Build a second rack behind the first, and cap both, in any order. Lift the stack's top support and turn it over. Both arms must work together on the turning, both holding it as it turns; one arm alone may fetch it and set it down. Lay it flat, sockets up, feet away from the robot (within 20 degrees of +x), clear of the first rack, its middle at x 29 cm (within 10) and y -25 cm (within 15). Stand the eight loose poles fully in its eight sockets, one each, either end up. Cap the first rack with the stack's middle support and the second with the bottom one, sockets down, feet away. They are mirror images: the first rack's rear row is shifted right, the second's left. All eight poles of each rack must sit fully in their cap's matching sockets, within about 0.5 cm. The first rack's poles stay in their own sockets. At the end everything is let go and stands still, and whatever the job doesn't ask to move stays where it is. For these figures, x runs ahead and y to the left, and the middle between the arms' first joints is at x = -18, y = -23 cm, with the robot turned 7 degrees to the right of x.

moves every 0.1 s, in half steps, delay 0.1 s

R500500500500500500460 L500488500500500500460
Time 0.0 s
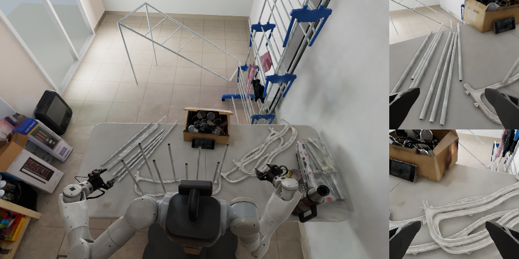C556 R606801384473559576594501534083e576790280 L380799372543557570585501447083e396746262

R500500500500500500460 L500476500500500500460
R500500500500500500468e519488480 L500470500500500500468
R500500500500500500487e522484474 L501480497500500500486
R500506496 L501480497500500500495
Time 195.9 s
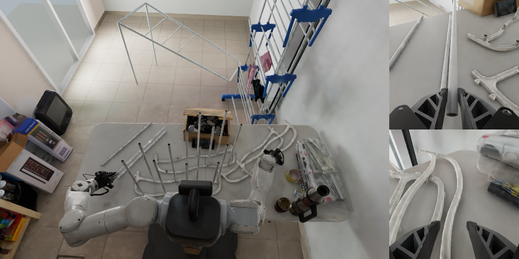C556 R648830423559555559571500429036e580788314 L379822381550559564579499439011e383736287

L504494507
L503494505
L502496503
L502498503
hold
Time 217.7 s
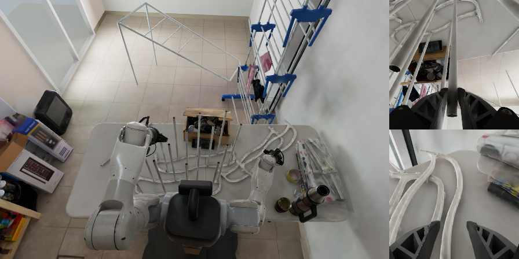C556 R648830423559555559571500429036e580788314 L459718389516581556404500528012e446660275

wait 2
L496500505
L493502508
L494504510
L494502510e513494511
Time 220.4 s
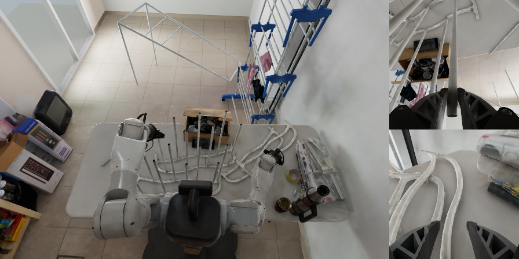C556 R648830423559555559571500429036e580788314 L455720395516581556404500528012e450657281

L502512499
L502510499
L502508499
L499510498e513500502
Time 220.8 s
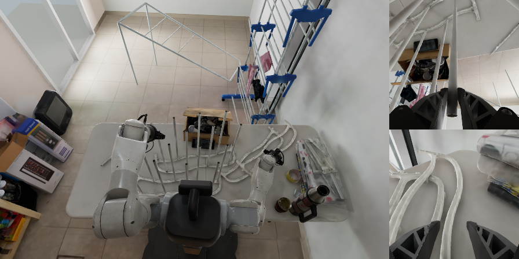C556 R648830423559555559571500429036e580788314 L455722395516581556404500528012e450657281

L499512498e513498502
L499510498
L500510500
L500510500
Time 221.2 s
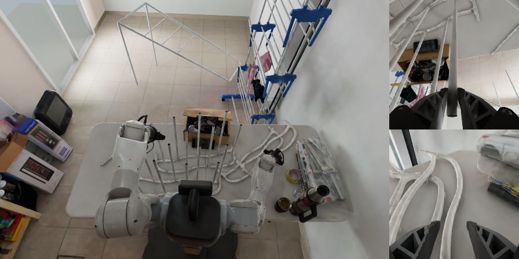C556 R648830423559555559571500429036e580788314 L455724395516581556404500528012e451657282

L501512497
L501510497
L500510500
L500510500
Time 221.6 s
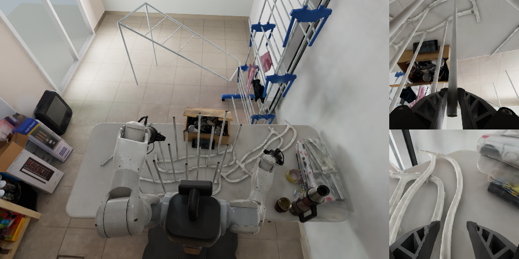C556 R648830423559555559571500429036e580788314 L455725395516581556404500528012e451657282

L499508498
L499508498
L500510500
L500508500
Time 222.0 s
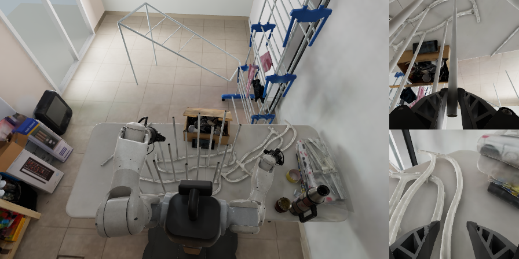C556 R648830423559555559571500429036e580788314 L455727396516581556404500528012e451657283

L500500500
hold
hold
hold
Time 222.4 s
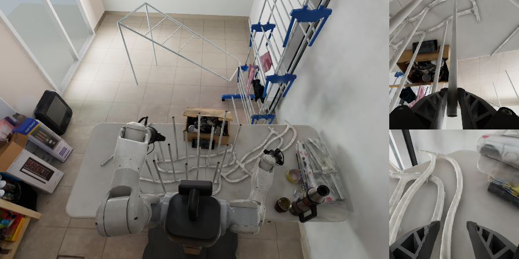C556 R648830423559555559571500429036e580788314 L455726396516581556404500528012e451657283

hold
hold
hold
hold
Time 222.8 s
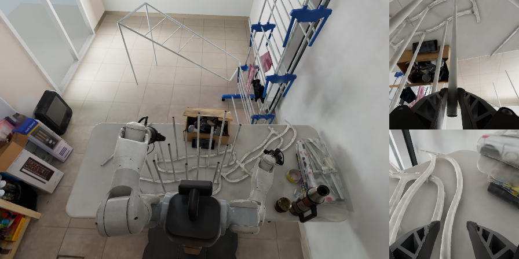C556 R648830423559555559571500429036e580788314 L455726396516581556404500528012e451657283

L500502500500500500514
L500502500500500500511
L500500500502500499508
hold
hold
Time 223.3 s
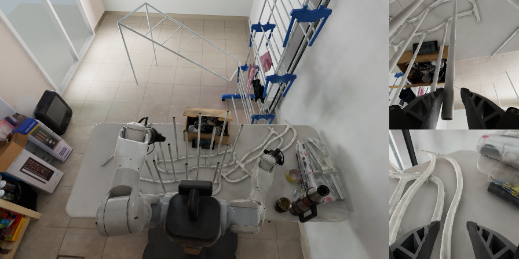C556 R648830423559555559571500429036e580788314 L455727396516581556404500528022e451657283

hold
L501484502
L500468500
L499436498
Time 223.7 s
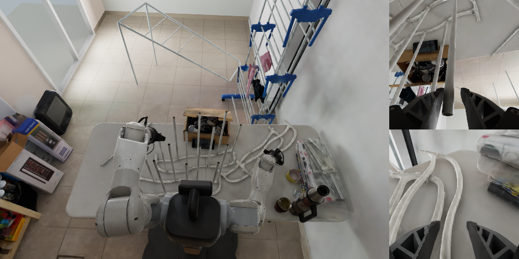C556 R648830423559555559571500429036e580788314 L455725395516581556404501527022e451657282

L499412494
L499438498
L501478502
hold
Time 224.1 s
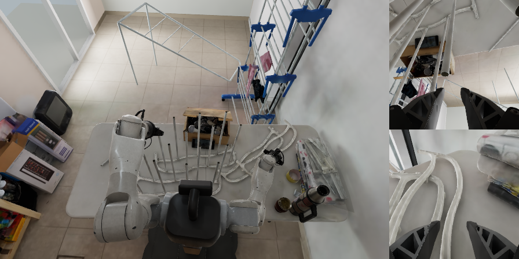C556 R648830423559555559571500429036e580788314 L455713395516581557404500527022e450658280

hold
L498498504500500496500e493500504
L486492515501492481500e472498511
L462490531501482462500e447496524
L436494541499472445500e425500534
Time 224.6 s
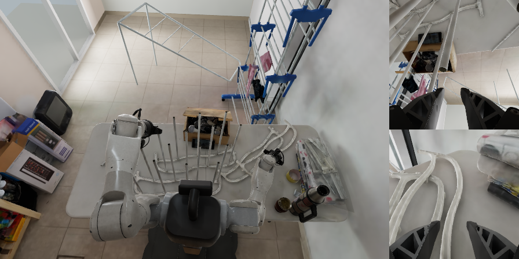C556 R648830423559555559571500429036e580788314 L453712397522578558403510523022e446658281

L407508551496464433500e406506545
L378532553492454426500e394518552
L351564550486446423500e387530556
L333602538481442423500e386544558
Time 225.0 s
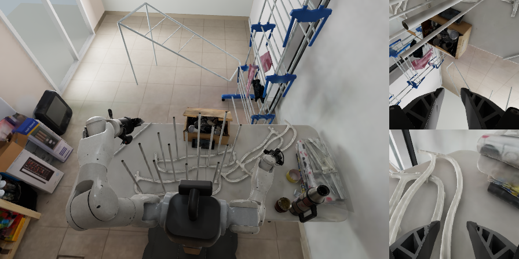C556 R648830423559555559571500429036e580788314 L432716407541564565419558495022e426660290

L326642519474438427500e392558557
L334674496468438433500e401566552
L352692472466440441500e413572545
L379690449468446452500e429570534
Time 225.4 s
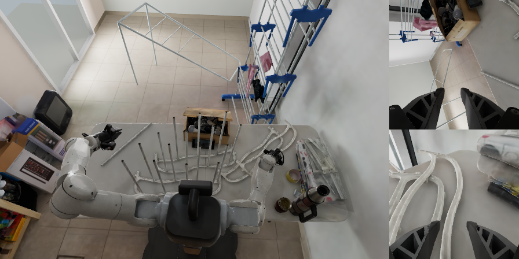C556 R648830423559555559571500429036e580788314 L398746410541554573470584454022e405672301

L408668440472456463500e446562526
L436630444476468474500e462550517
L463578464485482486500e478530510
L485530486494492494500e491512505
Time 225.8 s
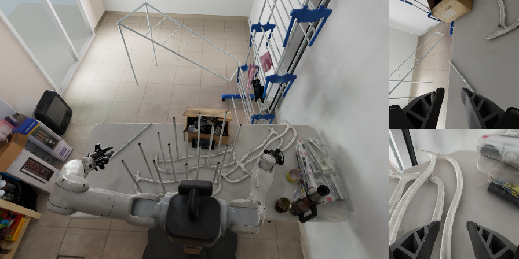C556 R648830423559555559571500429036e580788314 L381777399534559574507576436022e394684306

L496506498
hold
hold
hold
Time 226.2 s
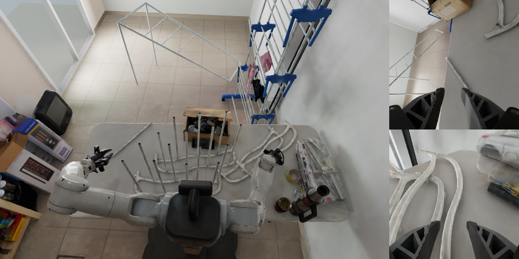C556 R648830423559555559571500429036e580788314 L380779398534559574510575435022e393686306

L493506504499500503500e496506500
L477518516500498507500e486522499
L453532534500492512500e473544497
L430544551499486514500e464566498
L410550561497478515500e461584500
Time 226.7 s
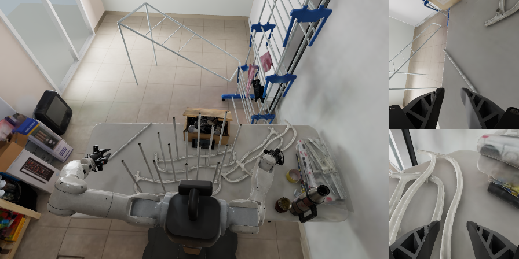C556 R648830423559555559571500429036e580788314 L373785402527562574507575434022e389692306

L394558561496468514500e463598500
L388564555493460508500e469608506
L391578539488454500500e477616513
L402586522483448491500e488618516
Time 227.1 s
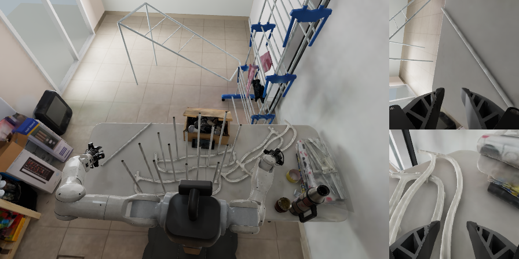C556 R648830423559555559571500429036e580788314 L352800413503568573519571432022e382713307

L422598501480446481500e499614522
L454602487481448474500e509604525
L479604475480454470500e516592523
L499598466480462470500e518576520
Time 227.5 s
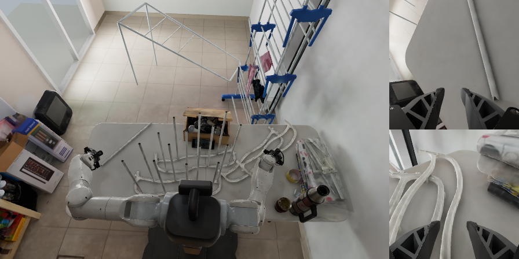C556 R648830423559555559571500429036e580788314 L339822413490580559554555436022e382735312

L511574475486472476500e517554518
L509540488492482486500e511532512
L502514496497492495500e506512506
hold
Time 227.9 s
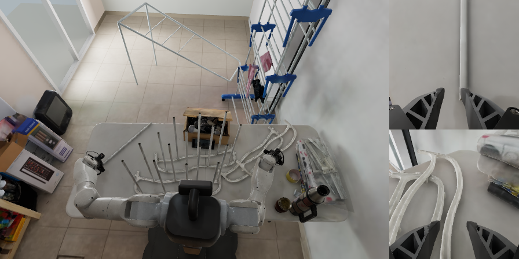C556 R648830423559555559571500429036e580788314 L341835408492587550572539442022e385746314

hold
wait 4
L504508507
L510516513499502498500
L513520515
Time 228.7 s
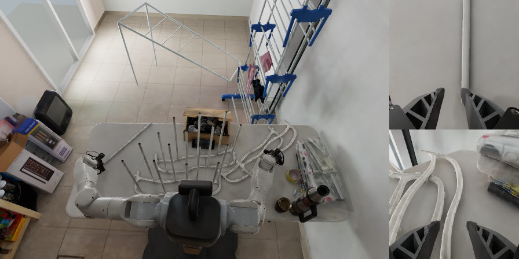C556 R648830423559555559571500429036e580788314 L341836409492586550572539443022e385747315

L509516516
L511518515500502500500
L512520514
L507520508
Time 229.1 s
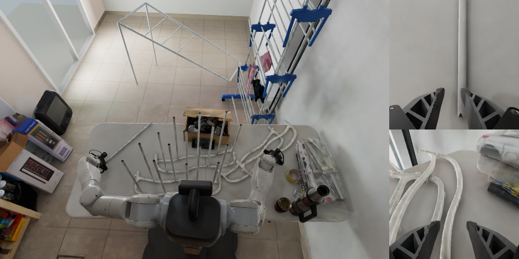C556 R648830423559555559571500429036e580788314 L344840412494586550571539442022e388751319

L502520503
L499522498
L499522498
L499512498
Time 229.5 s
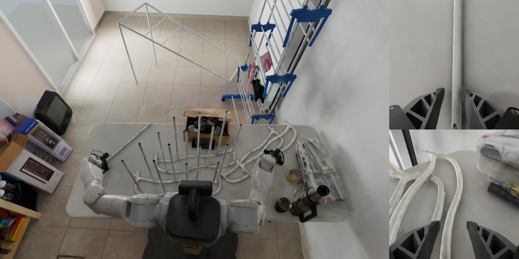C556 R648830423559555559571500429036e580788314 L345844413494586550571539442022e389754321

hold
L500500500500502500478
L500500500500502500478
L499502498500500500489
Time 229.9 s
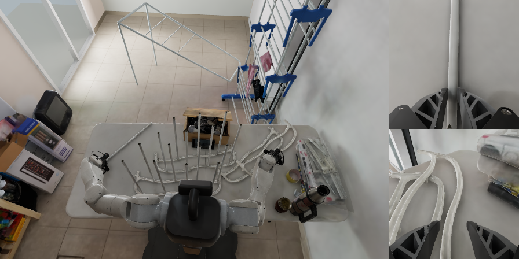C556 R648830423559555559571500429036e580788314 L344845413494586550571539441011e390755322

L502502499500500500490
L502502499500500500490
L509500492
L519498485
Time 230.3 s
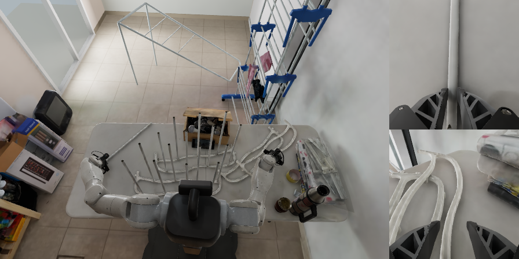C556 R648830423559555559571500429036e580788314 L345845413494586550571539442011e390755321

L521498484
L522498485498502497490
L522498483495502496490
L521498481494500494490
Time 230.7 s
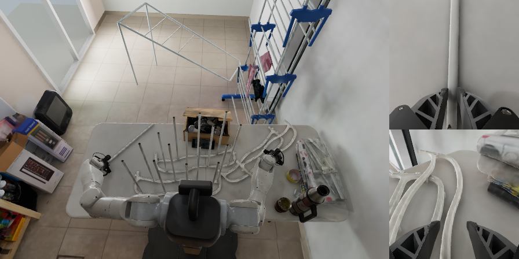C556 R648830423559555559571500429036e580788314 L349845409495587549572537441011e387752317

L522500483494500494490
L521500484494500494490
L522500483494500494490
L521500481496500493490
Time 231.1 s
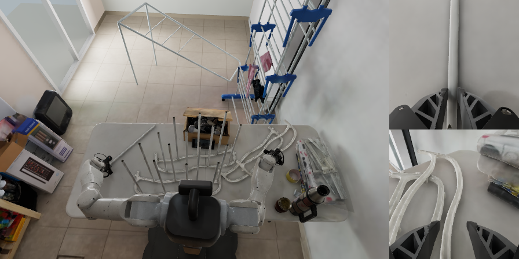C556 R648830423559555559571500429036e580788314 L353845406499589545573531440011e386749314

L521500481496502493490
L521502481494502494490
L522502483494500494490
L523502480494500494490
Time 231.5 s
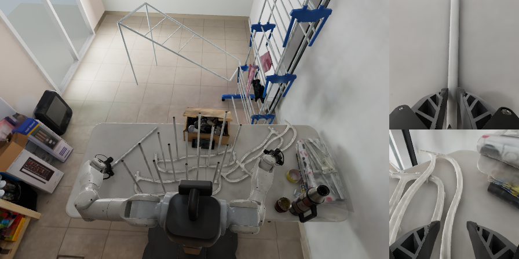C556 R648830423559555559571500429036e580788314 L358845402503591542575526439011e385747312

L523502480493502492490
L523502480493502492490
L523502480494500494490
L525502479494500494490
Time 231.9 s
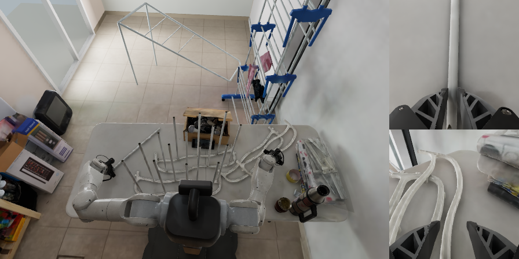C556 R648830423559555559571500429036e580788314 L362845399508592539575520437011e384744311

L525504479494500494490
L522504478494500494490
L522504478493500492490
L524504477492502493490
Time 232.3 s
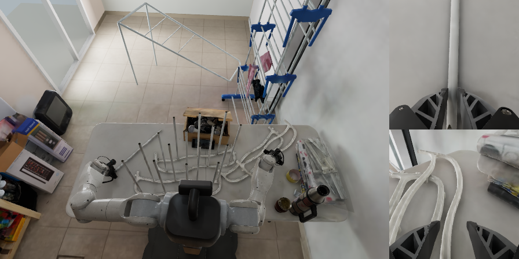C556 R648830423559555559571500429036e580788314 L366845395512593536577514437011e383741310

L523504480493502495490
L516504484495500496490
L514504485495500496490
L515504482495500496490
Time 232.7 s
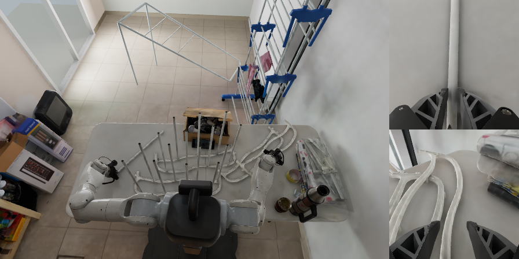C556 R648830423559555559571500429036e580788314 L370845392515593532577509437011e382740309

L515504482495500496490
L513504483495502496490
L514504485495502496490
L513504486
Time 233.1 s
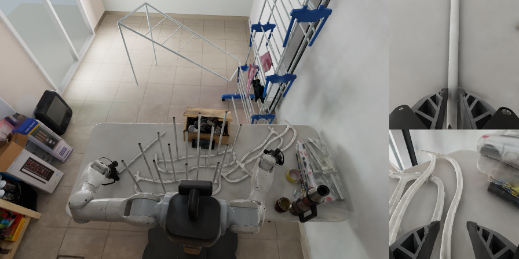C556 R648830423559555559571500429036e580788314 L373845390518594530577506436011e382738309

L513504486496500498490
L507504489
L507504489496500498490
L509504488
